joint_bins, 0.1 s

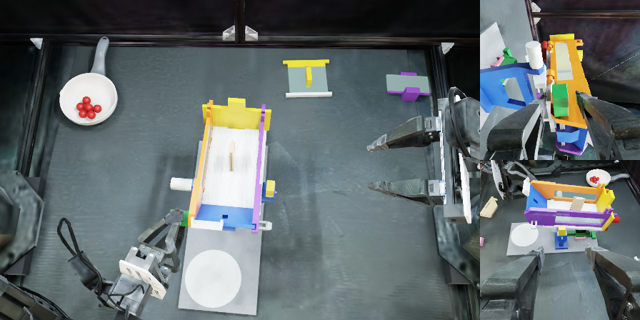R joints -10 -55 49 8 34 -8, 28 -191 305, 7 88 -48, 100 -8 0, 45. L joints -36 22 22 71 96 132, -21 83 178, 94 -32 -16, 16 -2 99, 32. Camera -173 -23 868, 35 2 -94, 2 -100 -1

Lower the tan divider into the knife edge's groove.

128 128 128 128 128 128 196 126 128 128 127 129 128 144
